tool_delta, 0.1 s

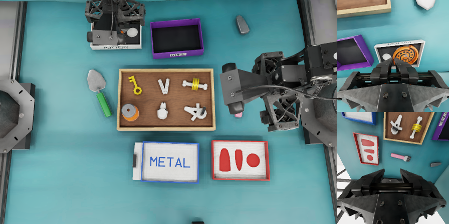R 208 521 130, -1 100 -1, -10 1 99, 51. L -138 634 379, 1 100 1, -100 1 7, 4. Camera 673, 0 98 20, 100 0 0

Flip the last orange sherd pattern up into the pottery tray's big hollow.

R500500500500500500499 L502503506499501499496
